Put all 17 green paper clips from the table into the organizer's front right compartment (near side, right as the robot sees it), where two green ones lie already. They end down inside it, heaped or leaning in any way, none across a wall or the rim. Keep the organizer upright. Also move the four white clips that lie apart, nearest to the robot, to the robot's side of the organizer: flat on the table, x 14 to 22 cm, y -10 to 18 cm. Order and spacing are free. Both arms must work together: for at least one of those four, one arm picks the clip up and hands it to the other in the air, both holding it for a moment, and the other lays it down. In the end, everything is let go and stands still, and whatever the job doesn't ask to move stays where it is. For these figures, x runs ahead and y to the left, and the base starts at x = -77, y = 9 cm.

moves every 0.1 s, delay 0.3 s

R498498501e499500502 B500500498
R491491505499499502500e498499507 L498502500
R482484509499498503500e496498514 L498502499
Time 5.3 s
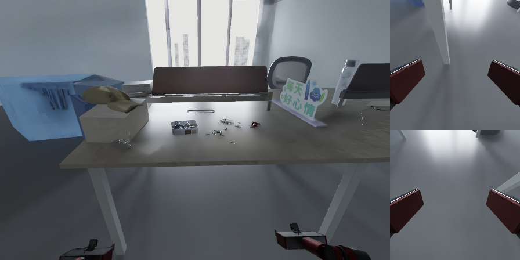C527 R602702385499568573600500502092e609661253 L397706370500566575600498502092e392663236 E500526

R474476512499498504500e494496520 L498501499
R467469513497497505500e492495526 L499502500
R462461513497495506500e490492531 L499502500
R457455512497495506500e488490534
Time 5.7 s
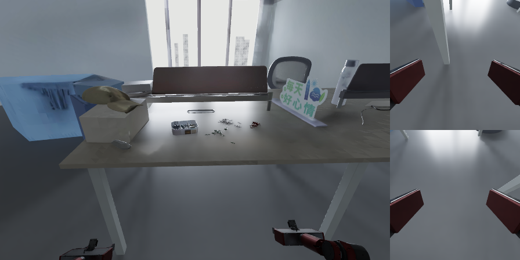C527 R596697387495570571600504504092e607660258 L397706370500566575600498502092e392663236 E500526

R454450509496494506500e487487538
R452445505496493505500e487484541
R452441500495493504500e486481542
R453438495495492503500e485478544
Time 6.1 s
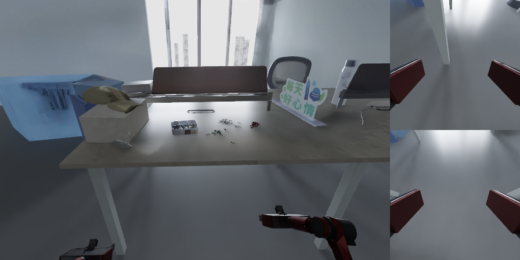C527 R581682391485573567599512510092e604657269 L397706370500566575600498502092e392663236 E500526

R456437489495492501500e485475543
R460438482495492500500e484472541
R465440477495492499500e484470539
R471443473495493497500e485468537
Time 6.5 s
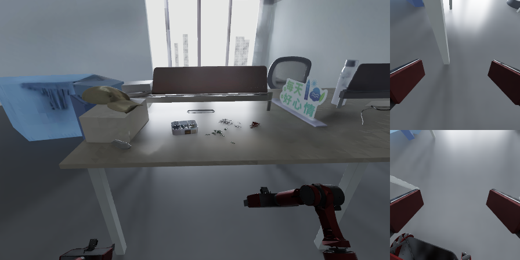C527 R560658389474577558596519519092e597649287 L397706370500566575600498502092e392663236 E500526

R477446470496494495500e486467535
R482451468497494494500e486467531
R488456467497495493500e486467528
R493461467497496493500e487467525
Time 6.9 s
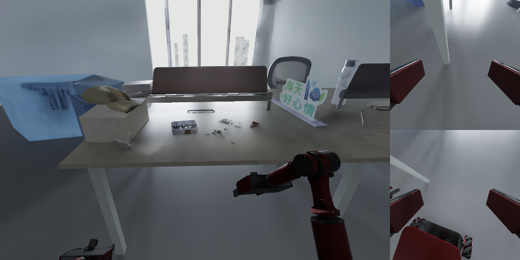C527 R546634378470583548594518528092e591636303 L397706370500566575600498502092e392663236 E500526

R496465470498497493500e489469521
R499471473499498493500e490472518
R501476476499499493500e491476514
R502481480500499494500e493480511
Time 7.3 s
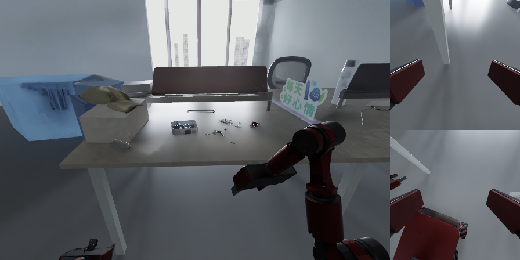C527 R542616364476588541594510533092e585623314 L397706370500566575600498502092e392663236 E500526

R502486486500499496500e495486507
R502492492e497491504
R500496497e499496502
R500498499
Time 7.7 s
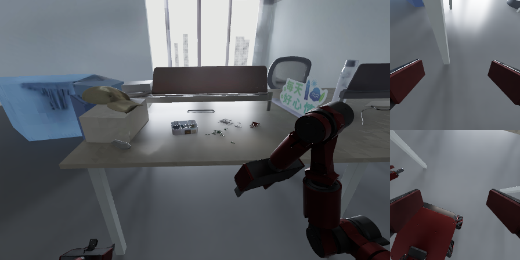C527 R543607354484590539594501535092e582614320 L397706370500566575600498502092e392663236 E500526

hold
hold
hold
hold
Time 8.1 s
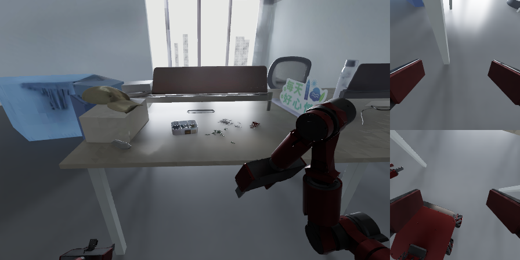C527 R543606353484591539594501535092e582612321 L397706370500566575600498502092e392663236 E500526

Re513494506
Re526488511
Re528486508
Re529484504
Re533480502 L500498500
R502501500e535478502
R501503498e534479501
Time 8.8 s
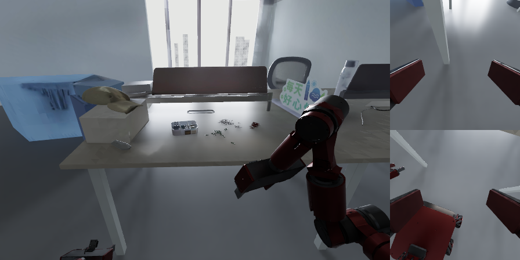C527 R542606353483590540593501536092e590608323 L397707370500566575600498502092e392661236 E500526

R501506498e534481500 L500504500
R501508498e533482498 L500506500
R501510497e531483497 L500507499
R501510497e529483497 L501507499
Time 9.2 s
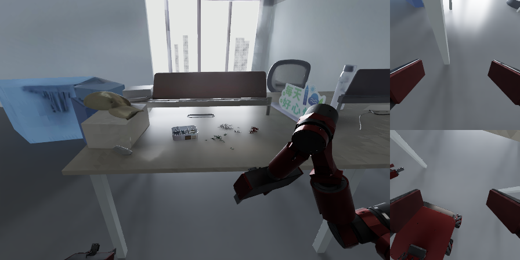C526 R547609357484590541594501535092e603607326 L402710375501566575600498500092e397659241 E500526

R501510498e527483496 L501508500
R500509498e525483496 L500508499
R501509498e523483496 L500507499
R501509498e522484496 L501507500
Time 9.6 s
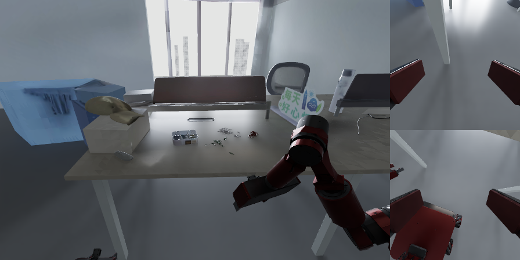C528 R541621356484590540594501535092e605612325 L395722374501567575600498501092e392664241 E500526

R500509498e519485496 L501508499
R500508499e518485496 L500507499
R501508499e517485496 L500507499
R501507499e516485496 L501506500
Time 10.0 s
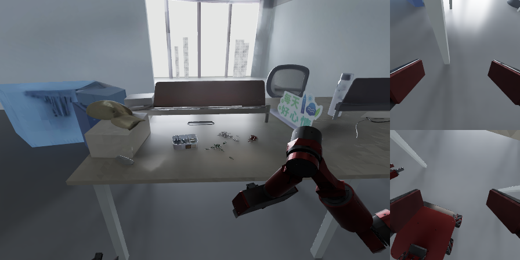C526 R542626356484590540594501535092e613610325 L396728373500567575600498501092e396661241 E500526

R500507499e514486496 L501507500
R500507499e513486497 L501506499
R500507499e512487497 L501506499
R501507499e511487497 L501506499
